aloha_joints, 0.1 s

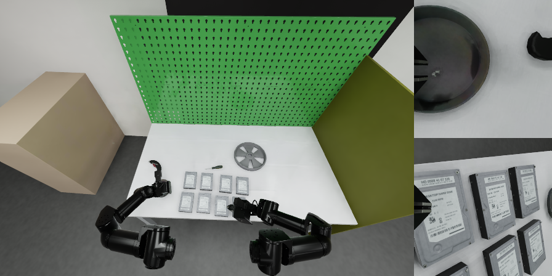R joints -38 -72 87 -125 -38 15 11, 281 -124 79, 22 70 -68, 96 -29 0, 0. L joints -14 72 -41 -103 113 33 48, 408 383 48, 32 8 -95, 22 -97 0, 11. Camera -51 15 1299, 62 3 -79, 4 -100 0
[-0.250, 1.257, -0.721, -1.792, 1.979, 0.568, 0.838, 0.11, -0.656, -1.264, 1.513, -2.182, -0.666, 0.256, 0.196, 0.00]

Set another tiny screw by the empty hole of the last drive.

[-0.254, 1.251, -0.722, -1.787, 1.979, 0.570, 0.838, 0.11, -0.656, -1.264, 1.513, -2.182, -0.666, 0.256, 0.196, 0.00]
